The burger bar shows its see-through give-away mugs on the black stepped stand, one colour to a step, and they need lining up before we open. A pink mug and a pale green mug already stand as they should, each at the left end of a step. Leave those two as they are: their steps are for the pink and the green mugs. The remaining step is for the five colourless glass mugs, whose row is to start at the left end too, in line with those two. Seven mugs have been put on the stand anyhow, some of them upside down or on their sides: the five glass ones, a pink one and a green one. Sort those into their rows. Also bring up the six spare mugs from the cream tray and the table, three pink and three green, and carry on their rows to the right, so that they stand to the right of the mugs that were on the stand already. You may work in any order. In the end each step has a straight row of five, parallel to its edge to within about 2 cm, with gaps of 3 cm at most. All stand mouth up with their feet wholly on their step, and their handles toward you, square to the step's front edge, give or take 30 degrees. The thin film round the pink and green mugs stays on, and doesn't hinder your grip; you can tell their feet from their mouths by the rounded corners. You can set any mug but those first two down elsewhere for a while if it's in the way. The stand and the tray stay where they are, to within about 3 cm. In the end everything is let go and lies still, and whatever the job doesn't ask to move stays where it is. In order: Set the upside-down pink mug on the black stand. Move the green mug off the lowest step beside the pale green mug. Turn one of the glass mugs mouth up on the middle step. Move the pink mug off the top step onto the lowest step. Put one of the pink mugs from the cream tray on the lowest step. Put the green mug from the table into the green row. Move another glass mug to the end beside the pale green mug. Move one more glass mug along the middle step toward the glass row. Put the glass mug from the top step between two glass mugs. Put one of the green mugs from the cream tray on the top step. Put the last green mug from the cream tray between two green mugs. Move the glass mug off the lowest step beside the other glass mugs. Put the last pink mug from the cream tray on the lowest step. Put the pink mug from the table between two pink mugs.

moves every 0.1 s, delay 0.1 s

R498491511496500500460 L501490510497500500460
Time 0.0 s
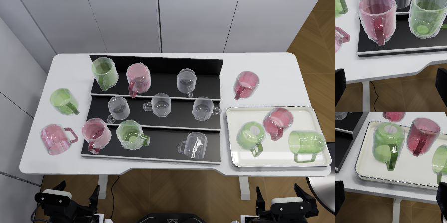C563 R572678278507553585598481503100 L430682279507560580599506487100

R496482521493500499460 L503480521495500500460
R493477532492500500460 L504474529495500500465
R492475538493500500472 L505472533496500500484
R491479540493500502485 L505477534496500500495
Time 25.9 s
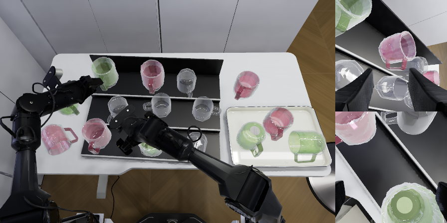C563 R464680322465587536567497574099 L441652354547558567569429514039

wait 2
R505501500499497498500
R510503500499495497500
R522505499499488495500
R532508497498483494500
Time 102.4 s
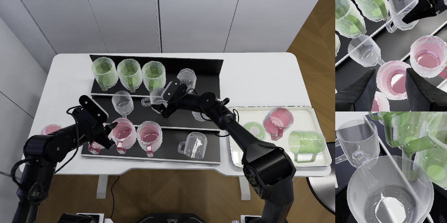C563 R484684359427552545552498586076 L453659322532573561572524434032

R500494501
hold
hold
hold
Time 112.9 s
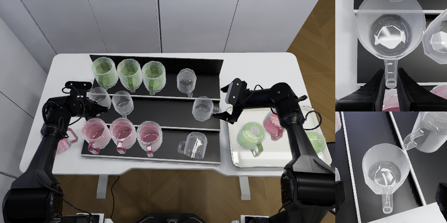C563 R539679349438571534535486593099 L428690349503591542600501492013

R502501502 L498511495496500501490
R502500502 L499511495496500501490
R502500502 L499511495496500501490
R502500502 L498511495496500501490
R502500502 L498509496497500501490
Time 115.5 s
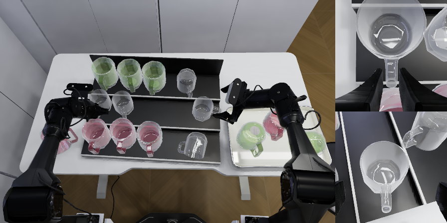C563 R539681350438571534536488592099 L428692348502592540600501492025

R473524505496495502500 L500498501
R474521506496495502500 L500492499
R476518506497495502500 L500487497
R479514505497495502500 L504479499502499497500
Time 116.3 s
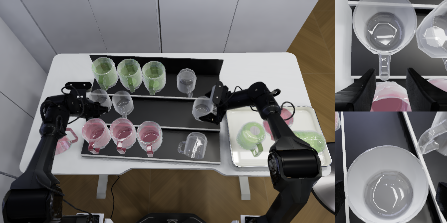C563 R527695354433571522530498595099 L431687348508592539600494495033

R494499500501499500460 L527473522506492476500
R495499500500499500460 L527477523505493476500
R496499499500498500460 L528477523504493476500
R497498499500499500460 L528476524504493476500
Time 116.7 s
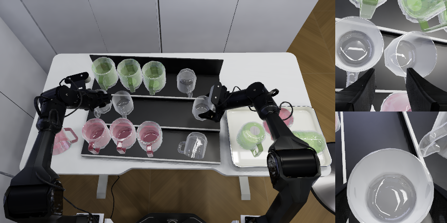C563 R526695354433571522530498595076 L440680354527586543595469503033

R497498500501499500460 L527475523504493475500
R497493499 L527473524504494475500
R497487499 L527470526504494476500
R498476499 L530464528504494476500
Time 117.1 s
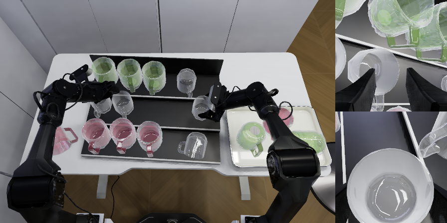C563 R526695354433571522529497596076 L451672362547575547581443511033

R499465498 L533460529504494476500
R499463497 L535459526503496478500
R499465496 L536460523502497480500
R499468495 L533463519502498482500
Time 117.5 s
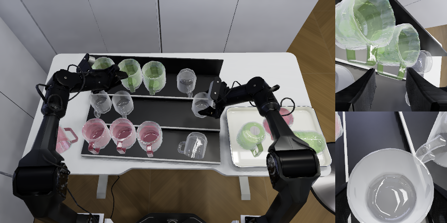C563 R526689355434572521529498596076 L459663370558563551567427515033

R499476496 L522473512502499487500
R499481496 L519476509502499488500
R499485496 L519477508502500489500
R500485497 L519476508502500488500
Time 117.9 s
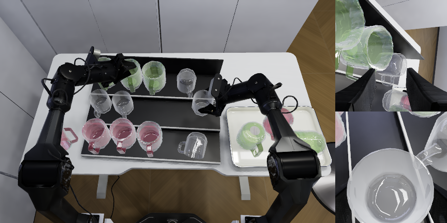C563 R526686355434572521529499596076 L467656374565555552555418518033

R499485497 L517477507502500489500
R499485497 L514480506502499491500
R500488498 L512482506502499492500
R500492498 L510483505502499493500
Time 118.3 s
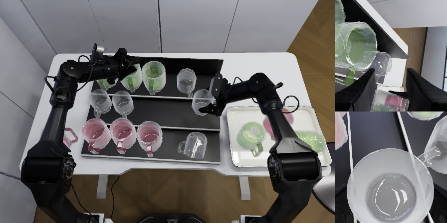C563 R525683354433571521528498596076 L471653375570549551546414519033

R500497499 L509483506503499493500
L508483506503499493500
L508483505503499493500
L507484505503499494500
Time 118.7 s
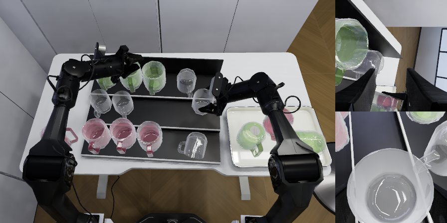C563 R525682354433571522528497596076 L474651376573545551541411520034

L505486504503499496500
L503487503503499498500
L502488503504500498500
L502489503504500499500
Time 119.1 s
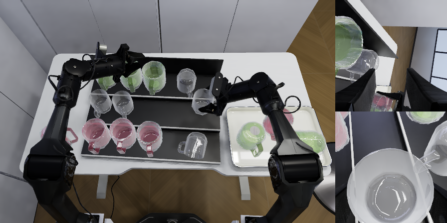C563 R525682354433571522528497596076 L475649377574543551538410521034

L502489503504500499500
L501489502504500499500
L501491501503500499500
L501494501
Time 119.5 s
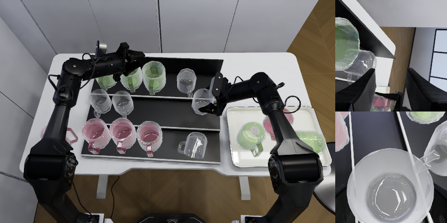C563 R525682354433571522528497596076 L475648377574542552537409520034

L500496500
L500498500
hold
hold
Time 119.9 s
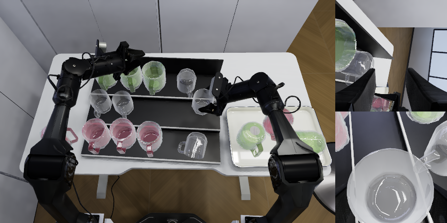C563 R525682354433571522528497596076 L475647378575541553537409518034

hold
R496495500499503499490
R492490500499506497490
R481485499497512495490
R472481499497517492490
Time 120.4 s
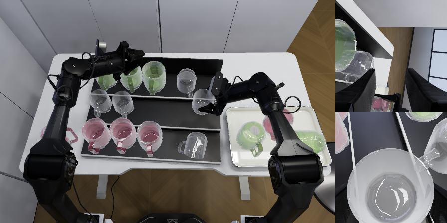C563 R524681353435573523533500595076 L475647378575541553537409518034

R470482500497522492490
R472485501498524493490
R476493503499525494490
R478498505500526495490
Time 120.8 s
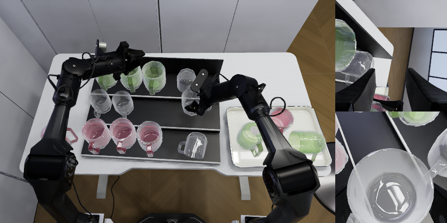C563 R513677351450580532555502583076 L475647378575541553537409518034

R479503509501526496490
R479506511502526496490
R478509514503526497490
R477513517504526497490
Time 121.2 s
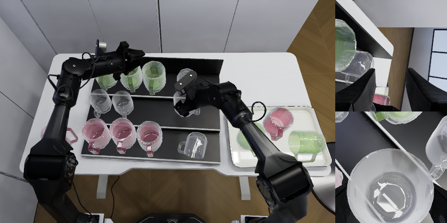C563 R506680352465584542577500564076 L475647378575541553537409518034

R476516518505525498490
R477515517506524499490
R480512516508524500490
R481510514509524500490
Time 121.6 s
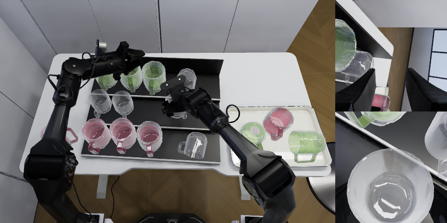C563 R499687355480585549591497542076 L475647378575541553537409518034

R485506512511524501490
R488504511512523501490
R492502509513522502490
R494501508513522502490
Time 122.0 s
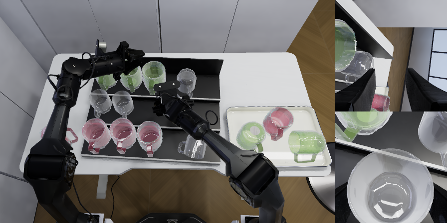C563 R495691357495580559599495515076 L475647378575541553537409518034

R496501508512518502490
R497502507511514502490
R498502507509507500490
R498503505507503499490
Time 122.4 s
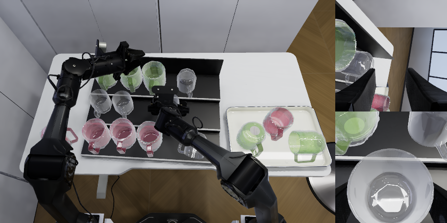C563 R494693358505574567600499493076 L475647378575541553537409518034

R499505504505499497490
R497506504504498497490
R496504504504497497490
R495501504504497498490
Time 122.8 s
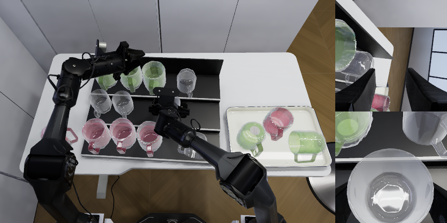C563 R495695358508573568599499489076 L475647378575541553537409518034

R495501504503497497490
R496501503503497497490
R496501503503497497490
R496501503503497497490
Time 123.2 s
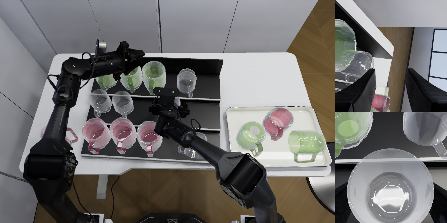C563 R495695359508572569599499490076 L475647378575541553537409518034

R496501503502497498490
R497500502
hold
hold
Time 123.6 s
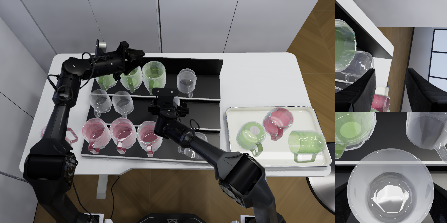C563 R494695360508571570600498491076 L475647378575541553537409518034

hold
R500501500500500500514 L504498497499500498500
R500501500500500500513 L508497495498501495500
R500500500500500500511 L515491488497501489500
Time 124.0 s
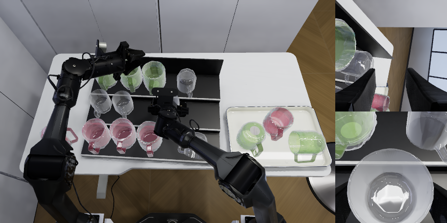C563 R494695360507571570600498492082 L476647377575540552536409518034

L519485482495502483500
R501496493 L523478477494502480500
R501490487 L524474476494503478500
R503481480 L520479482495502482500
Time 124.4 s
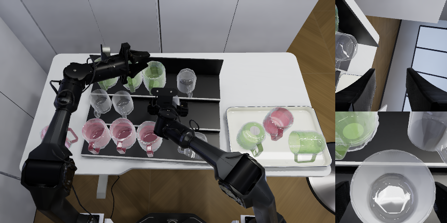C563 R493693359506570571600499493088 L482640370583527549517405524034

R506475475 L515485489495502487500
R517472483495500498500 L510493496497501492500
R527472492492499496500 L507498500498500496500
R531476498492498496500 L506500501
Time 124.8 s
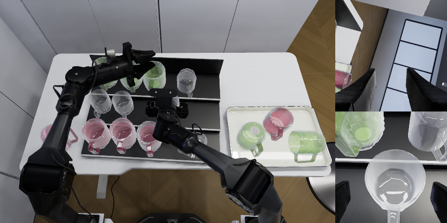C563 R494684353504571570600498496088 L486636368586519547506404527034

R535479505491496496500 L504501502
R535482509491494497500 L502501501
R532490511490490498500 L501501501
R529496510490487499500 L500502501
